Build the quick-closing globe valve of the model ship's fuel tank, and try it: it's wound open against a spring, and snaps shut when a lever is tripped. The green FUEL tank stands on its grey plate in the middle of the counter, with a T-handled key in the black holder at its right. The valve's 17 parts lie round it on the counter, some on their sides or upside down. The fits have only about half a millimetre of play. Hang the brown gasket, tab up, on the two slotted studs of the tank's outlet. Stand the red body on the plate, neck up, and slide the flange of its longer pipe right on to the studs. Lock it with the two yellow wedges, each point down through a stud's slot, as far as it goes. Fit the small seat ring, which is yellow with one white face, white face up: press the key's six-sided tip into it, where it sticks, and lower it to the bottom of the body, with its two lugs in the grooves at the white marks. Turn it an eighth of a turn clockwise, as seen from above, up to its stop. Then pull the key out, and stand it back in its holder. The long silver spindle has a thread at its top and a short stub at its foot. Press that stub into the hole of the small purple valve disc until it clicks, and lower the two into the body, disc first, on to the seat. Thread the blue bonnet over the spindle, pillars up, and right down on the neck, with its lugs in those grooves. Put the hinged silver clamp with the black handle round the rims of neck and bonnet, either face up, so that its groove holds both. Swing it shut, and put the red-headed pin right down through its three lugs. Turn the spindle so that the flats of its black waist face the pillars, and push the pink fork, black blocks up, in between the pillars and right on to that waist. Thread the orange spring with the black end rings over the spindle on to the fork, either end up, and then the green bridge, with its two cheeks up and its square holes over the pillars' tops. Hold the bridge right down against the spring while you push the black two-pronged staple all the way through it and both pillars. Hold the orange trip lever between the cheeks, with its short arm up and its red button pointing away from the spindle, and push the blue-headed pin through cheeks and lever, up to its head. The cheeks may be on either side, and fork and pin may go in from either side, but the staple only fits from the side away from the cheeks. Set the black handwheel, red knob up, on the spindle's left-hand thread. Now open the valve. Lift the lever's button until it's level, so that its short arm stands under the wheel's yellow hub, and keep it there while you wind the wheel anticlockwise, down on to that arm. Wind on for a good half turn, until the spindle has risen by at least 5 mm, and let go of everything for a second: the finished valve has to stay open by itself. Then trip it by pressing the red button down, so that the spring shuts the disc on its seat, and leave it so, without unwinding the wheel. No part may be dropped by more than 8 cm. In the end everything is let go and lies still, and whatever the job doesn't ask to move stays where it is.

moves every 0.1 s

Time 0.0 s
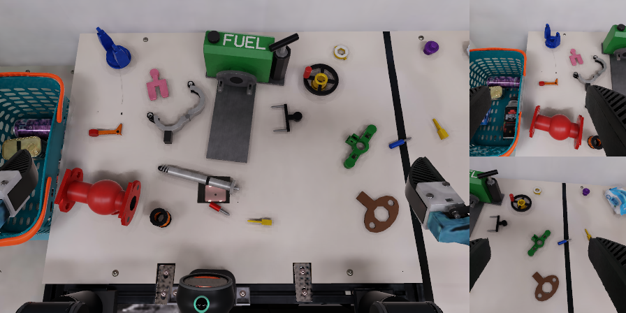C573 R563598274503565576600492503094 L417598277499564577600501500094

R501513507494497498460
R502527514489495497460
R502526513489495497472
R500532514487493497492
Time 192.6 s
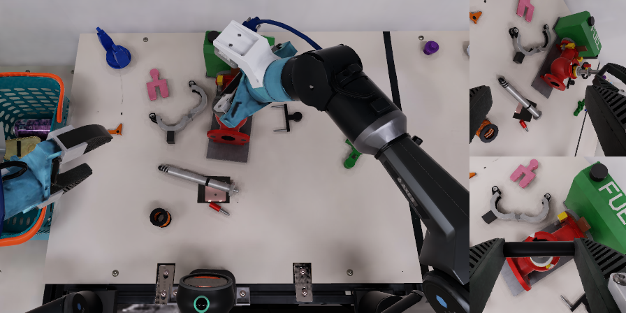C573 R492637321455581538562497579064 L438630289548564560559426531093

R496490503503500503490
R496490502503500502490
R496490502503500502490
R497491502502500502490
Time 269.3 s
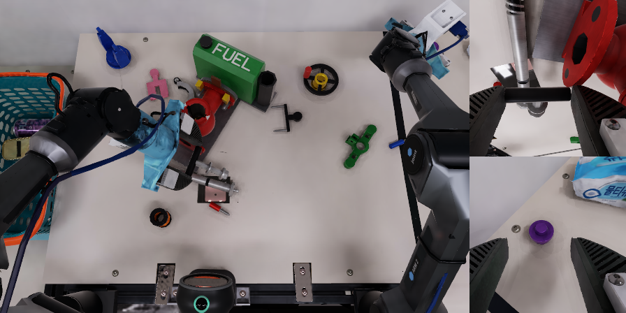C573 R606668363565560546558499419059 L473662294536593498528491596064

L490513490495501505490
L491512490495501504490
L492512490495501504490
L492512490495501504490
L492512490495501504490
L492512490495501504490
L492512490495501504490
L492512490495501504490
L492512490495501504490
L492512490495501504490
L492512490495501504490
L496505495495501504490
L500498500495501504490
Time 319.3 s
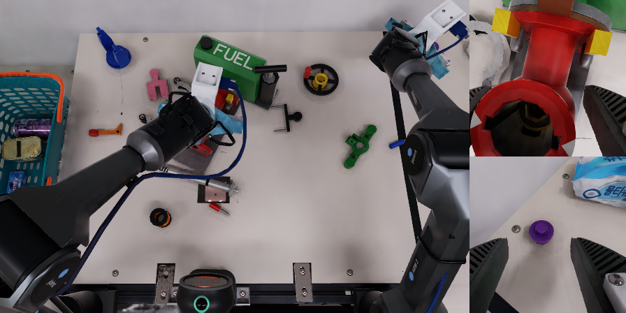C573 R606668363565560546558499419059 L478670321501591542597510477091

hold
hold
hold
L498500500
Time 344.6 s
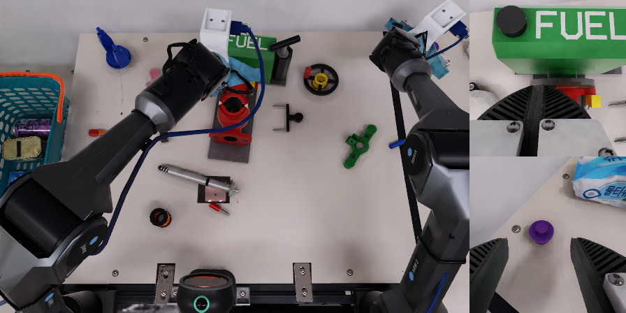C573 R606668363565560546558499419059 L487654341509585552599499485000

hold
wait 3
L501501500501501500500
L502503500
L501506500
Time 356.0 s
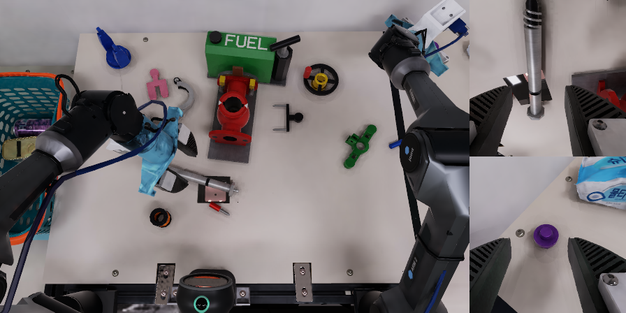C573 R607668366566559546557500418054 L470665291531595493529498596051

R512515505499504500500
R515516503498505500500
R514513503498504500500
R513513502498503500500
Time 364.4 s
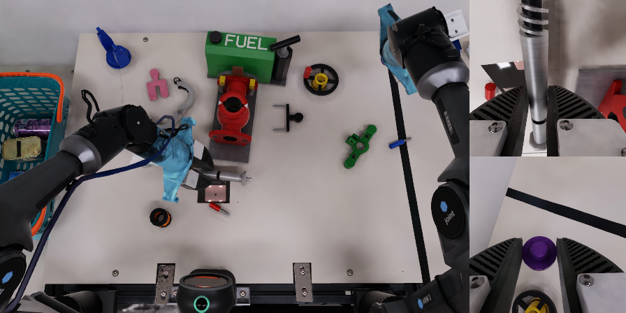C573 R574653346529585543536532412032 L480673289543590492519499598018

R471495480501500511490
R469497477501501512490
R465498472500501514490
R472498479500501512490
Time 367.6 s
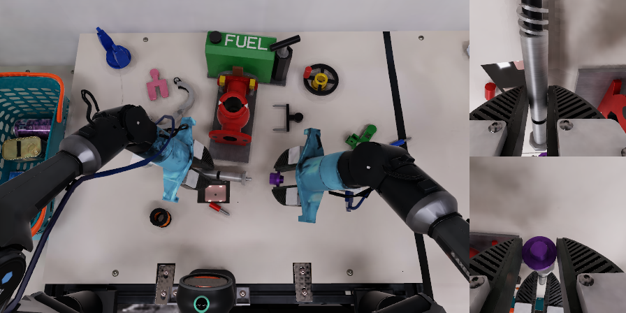C573 R514664284457589513489509401032 L480673289543590492519499598018

R493507496498502501490
R495508497
R495508498
R493508499
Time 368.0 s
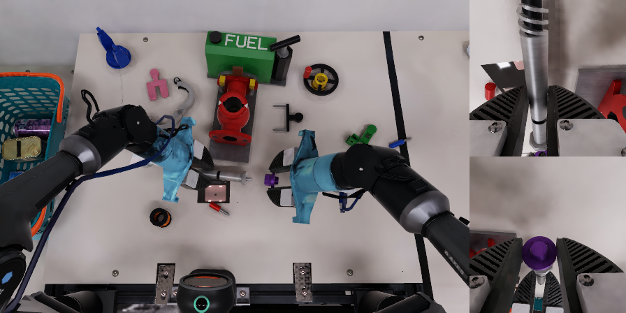C573 R512665284456589513489509401032 L480673289543590492519499598018

R492508499
R493508500
R496505500
R498503501
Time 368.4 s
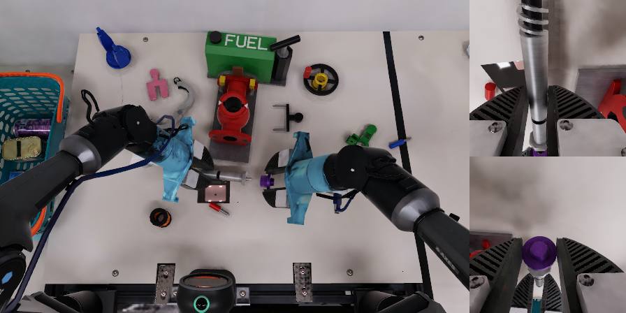C573 R510666284457589512489508401032 L480673289543590492519499598018

R499502501
R499503500
R499503500
R499502500
R500502499
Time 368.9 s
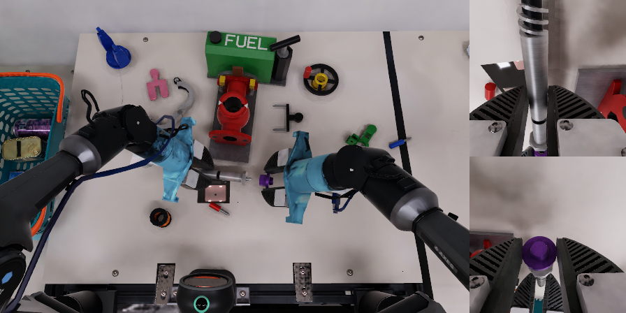C573 R510666284456589513488508401032 L480673289543590492519499598018

R501502499
R501501499
R501501499
R501501498
R501501499
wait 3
L503499499
L506498499
L508498498
L510497498
L510498497
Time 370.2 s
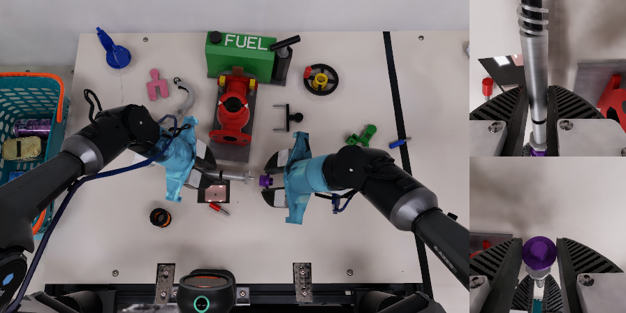C573 R510667284456589512488508401032 L481672289544590493519499598018

L507499497
L504500498
L502501498
L501501498
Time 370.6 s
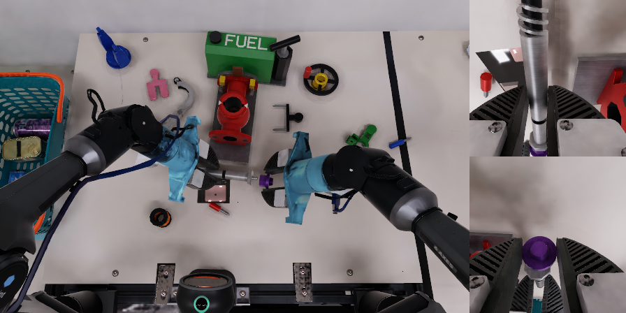C573 R510667284456589512488508401032 L483672289544590493518499598018

L501501498
L501501498
hold
hold
hold
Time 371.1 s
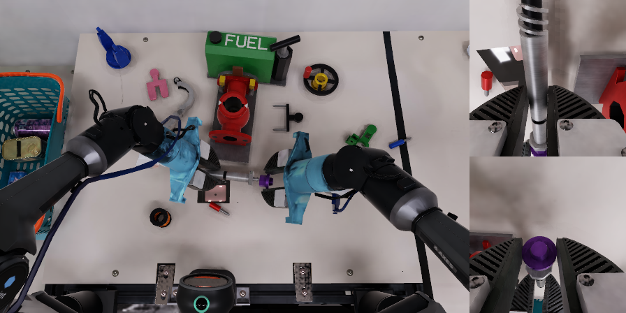C573 R510667284456589512488508401032 L483672289544590492518499598018

hold
hold
hold
L500502500
L500503500
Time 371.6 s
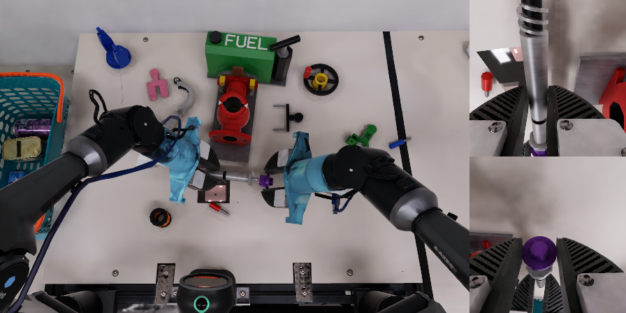C573 R510667284456589512488508401032 L483672289543590493519499598018

L500503500
L500503499
L500502498
L500502498
L500502498
L500503498
L500502498
L500502498
hold
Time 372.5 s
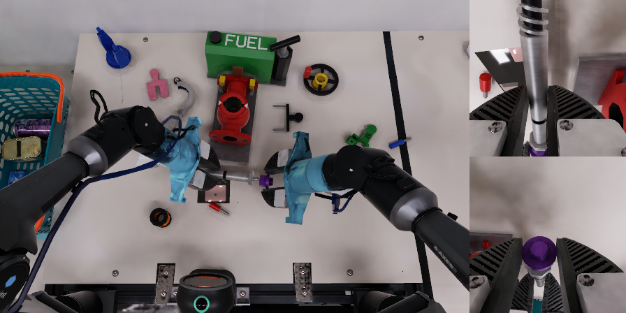C573 R510667284456589512488508401032 L483672289543590493519499598018

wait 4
L501499500
L503499500
L504499499
L504499500
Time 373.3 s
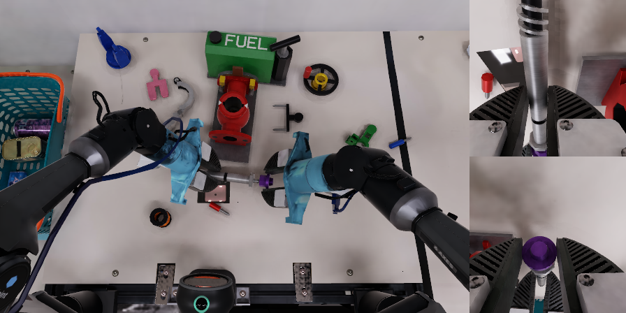C573 R510667284456589512488508401032 L483672288543590492519499598018

L505498501
L505498501
L506497501
L508496501
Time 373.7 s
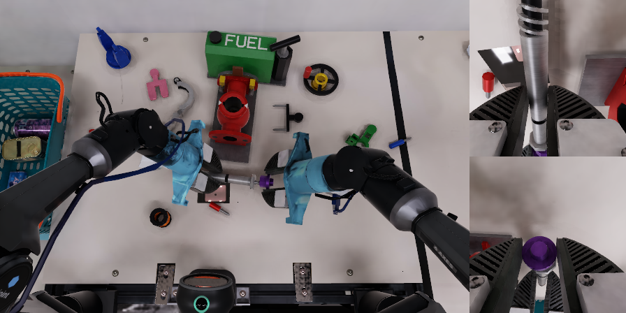C573 R510667284457589512488507401032 L484673287543590492520500598018

L509495502
L510494502
R499499501 L511494502
R498499501 L512494501
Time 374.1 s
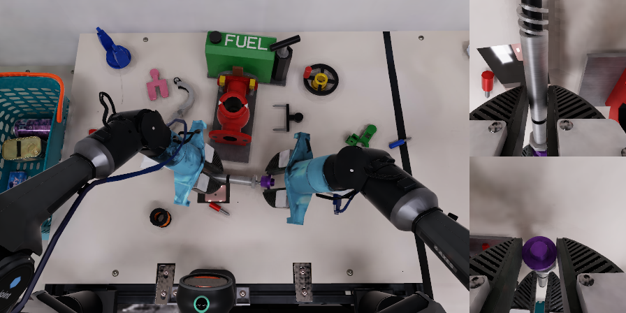C573 R511667284457589512488507401032 L485673287542590492519500598018

R498498501 L513493501
R497498501 L514492501
R497498501 L514492501
R497498501 L513493501
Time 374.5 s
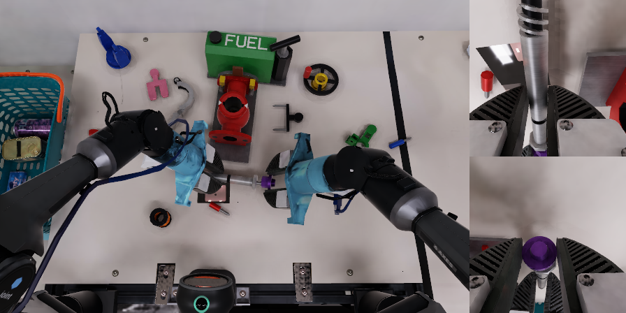C573 R511668284457590512488507401032 L485673287541591492520500598018

R497497501 L513493501
R497497501 L513493501
R497498501 L513493501
R497498501 L513493501
R497498501 L512493500
R497498501 L512493500
R497498501 L512493500
R497498501 L512493500
R497498501 L512493500
R497498501 L512493500
R497498501 L512493500
R497498501 L512493500
R497498501 L512493500
R497498501 L512493500
R497498501 L508495501
R497498501 L506496501500499498490
R497498501 L503497501500500499490
R497498501 L501498501
R497498501 L498499501
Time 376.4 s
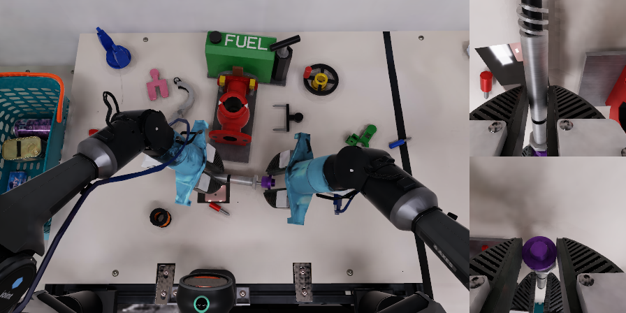C573 R511668284457590512488507401032 L485673287540591492520499598018

R498498501 L496500501500500500490
R498498501 L497500500
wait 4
L499498500
L498497500
L498496501
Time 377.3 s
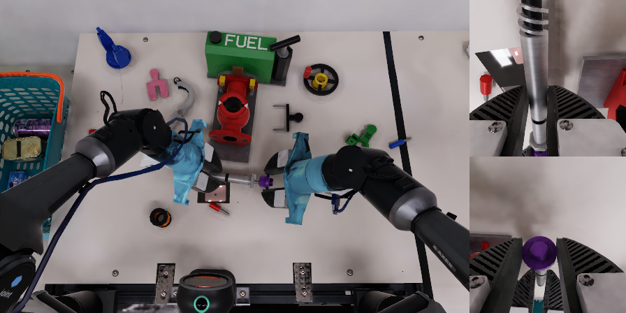C573 R510667284456589512488507401032 L484673288540591492520499598018

L498495502
R502501499 L498495502
R502501499 L499496502
R502501499 L499496502
R502501499 L499495502
R502501499 L499496502
R502501499 L499496502
R502501499 L499496502
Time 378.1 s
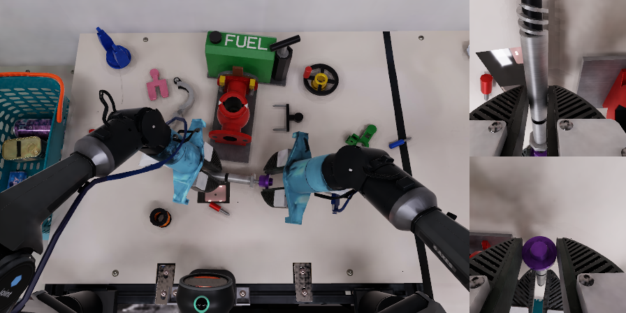C573 R510667284456589512488508401032 L484673288541591492520500598018

R502501499 L499497501
R502501499 L499498501
R502501499
R501502499
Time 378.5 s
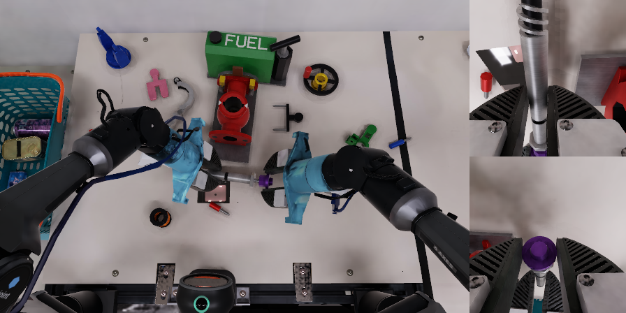C573 R509667284456589512488508401032 L484672288541591492520499598018

R501502499
R501501499
R501501499 L499499501
L498498501
L498499500
L497501499
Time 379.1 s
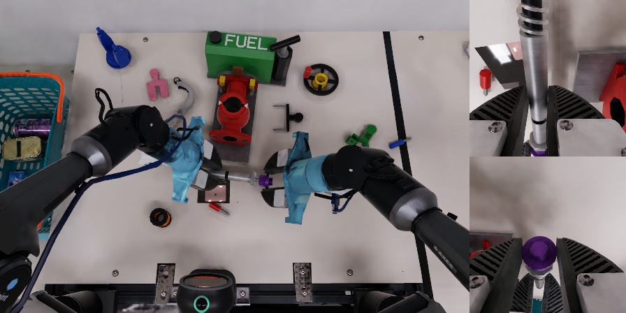C573 R509667284456589513488508401032 L484671289541591493520499598018

L497502499
L497502500
L498502499
L498502499
L498502499
L498502499
L498502499
L499502499
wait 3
L501502499
L502502498
L502502499
L501502499
L501502499
L501502500
L501502500
L501502499
L501501499
hold
hold
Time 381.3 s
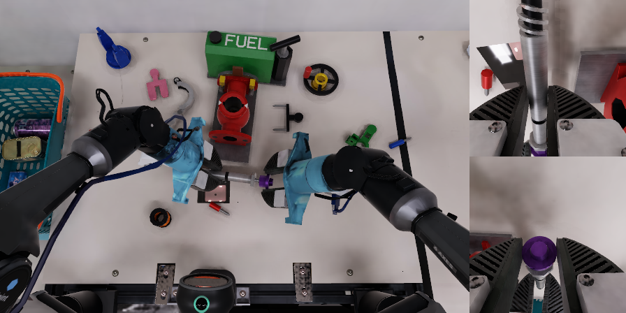C573 R510667284456589512487507401032 L484671288541591492520499598018

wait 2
L501501500
L503501500
L504500500
L504500500
L505499500
L506499501
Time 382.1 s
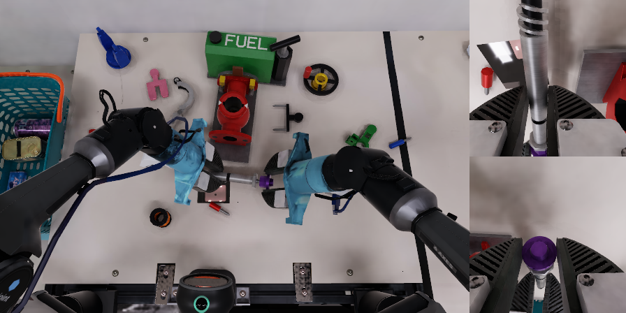C573 R510667284457589512488507401032 L485672288541591492519500598018

L505499501
L504499501
L503499502
L503499502
L503499501
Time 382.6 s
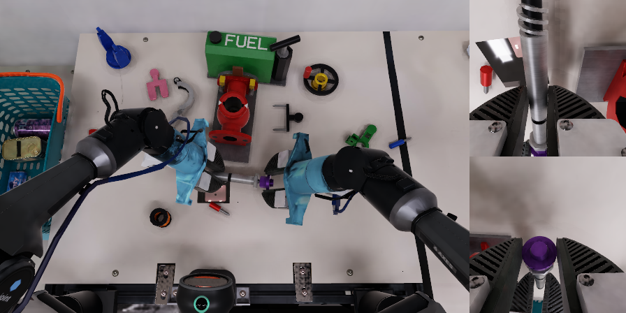C573 R510667284457589512488507401032 L485672288541591492519500598018

L502499501
L501499501
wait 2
L503499500
L504499500
L505498500
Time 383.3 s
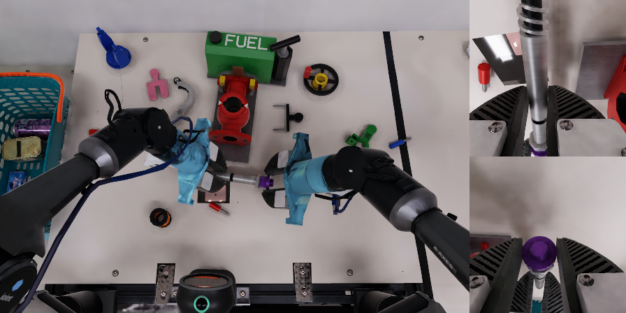C573 R510667284457589512488507401032 L487671288541591492520499598018

L504498500
L504498499
L505498499
L506498499
